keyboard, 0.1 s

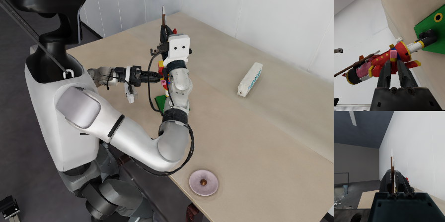R -6 304 649, -25 -50 83, 96 0 29, 7. L -26 496 689, 99 12 4, -12 88 46, 14. Camera 624, 0 69 73, 100 0 0

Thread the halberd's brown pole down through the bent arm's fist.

R> x7 L> d1 s2 k2 l1 x14
